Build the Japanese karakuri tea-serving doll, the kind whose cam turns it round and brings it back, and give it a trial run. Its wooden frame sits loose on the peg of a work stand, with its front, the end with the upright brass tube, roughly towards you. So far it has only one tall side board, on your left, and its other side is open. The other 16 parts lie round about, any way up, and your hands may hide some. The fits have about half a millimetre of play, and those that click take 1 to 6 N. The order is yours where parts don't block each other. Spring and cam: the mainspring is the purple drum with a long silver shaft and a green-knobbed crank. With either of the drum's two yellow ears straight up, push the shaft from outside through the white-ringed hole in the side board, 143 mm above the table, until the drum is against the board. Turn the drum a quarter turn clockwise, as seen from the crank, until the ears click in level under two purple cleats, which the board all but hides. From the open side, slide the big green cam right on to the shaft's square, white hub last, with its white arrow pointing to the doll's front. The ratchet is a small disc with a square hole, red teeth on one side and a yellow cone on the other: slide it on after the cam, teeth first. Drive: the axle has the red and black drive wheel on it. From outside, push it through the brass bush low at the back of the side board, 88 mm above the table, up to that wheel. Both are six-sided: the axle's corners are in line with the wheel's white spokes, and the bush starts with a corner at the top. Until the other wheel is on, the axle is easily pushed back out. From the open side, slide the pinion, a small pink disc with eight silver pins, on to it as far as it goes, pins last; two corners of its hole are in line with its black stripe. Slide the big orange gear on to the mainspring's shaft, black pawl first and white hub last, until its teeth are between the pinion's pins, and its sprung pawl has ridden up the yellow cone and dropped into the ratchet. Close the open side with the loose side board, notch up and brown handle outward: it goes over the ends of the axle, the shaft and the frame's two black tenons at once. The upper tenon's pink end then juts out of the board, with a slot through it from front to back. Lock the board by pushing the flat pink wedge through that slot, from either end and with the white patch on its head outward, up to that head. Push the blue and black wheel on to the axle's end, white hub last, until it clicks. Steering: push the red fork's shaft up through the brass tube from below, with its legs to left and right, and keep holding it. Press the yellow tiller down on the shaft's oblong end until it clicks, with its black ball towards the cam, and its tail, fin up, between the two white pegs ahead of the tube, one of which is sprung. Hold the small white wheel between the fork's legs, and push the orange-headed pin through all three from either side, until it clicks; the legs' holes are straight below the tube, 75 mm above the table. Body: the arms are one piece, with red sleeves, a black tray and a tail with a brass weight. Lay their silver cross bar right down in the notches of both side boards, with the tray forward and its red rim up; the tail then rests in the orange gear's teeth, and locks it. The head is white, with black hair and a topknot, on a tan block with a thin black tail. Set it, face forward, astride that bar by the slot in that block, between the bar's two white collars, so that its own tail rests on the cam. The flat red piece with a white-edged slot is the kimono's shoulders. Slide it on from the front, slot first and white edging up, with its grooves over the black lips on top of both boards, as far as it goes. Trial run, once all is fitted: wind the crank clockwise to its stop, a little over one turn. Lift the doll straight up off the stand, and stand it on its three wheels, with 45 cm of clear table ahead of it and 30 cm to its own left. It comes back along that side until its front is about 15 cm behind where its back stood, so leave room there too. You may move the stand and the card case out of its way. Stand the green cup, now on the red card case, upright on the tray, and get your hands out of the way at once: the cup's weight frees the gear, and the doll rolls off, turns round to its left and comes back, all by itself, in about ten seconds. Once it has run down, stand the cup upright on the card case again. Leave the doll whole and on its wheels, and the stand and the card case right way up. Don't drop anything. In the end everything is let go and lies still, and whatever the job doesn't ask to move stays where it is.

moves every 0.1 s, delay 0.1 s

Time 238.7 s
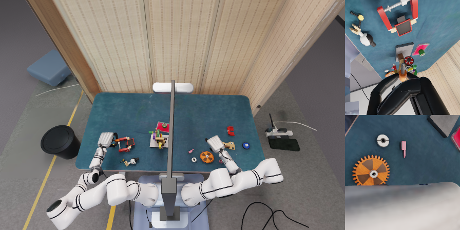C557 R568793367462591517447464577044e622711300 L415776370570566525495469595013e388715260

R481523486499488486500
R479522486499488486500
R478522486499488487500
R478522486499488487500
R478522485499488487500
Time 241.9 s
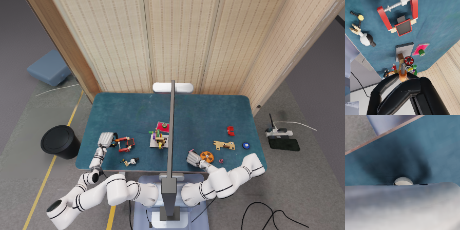C557 R548825354509599509409505542044e613729312 L415776370570566525495469595013e388715260

R500502501
R500501500501500499492
R499500500501500499492
hold
hold
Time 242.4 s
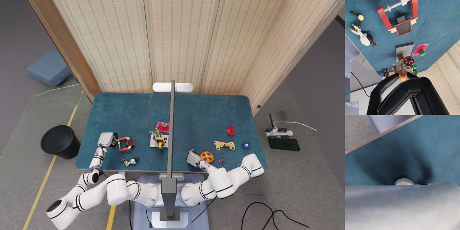C557 R548826354511599510409506542043e612730312 L415776370570566525495469595013e388715260

hold
hold
R500501500500500501461
R500502501500500501461
R502502501500500499471
R502501500500500499471
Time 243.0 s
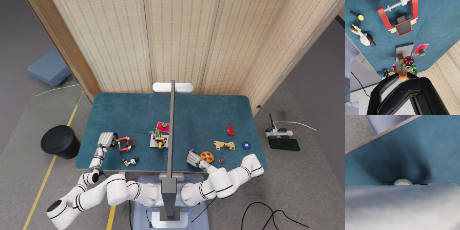C557 R548826354509599510409504542034e612730312 L415776370570566525495469595013e388715260

R501501499500500500471
hold
R502502500
hold
hold
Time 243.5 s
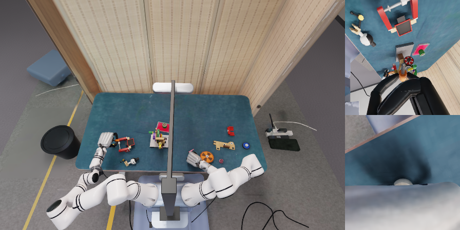C557 R548826354509599510409504542034e612730312 L415776370570566525495469595013e388715260

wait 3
R501490500
R502479500
R503474506
R506477511500501500490
R514483519
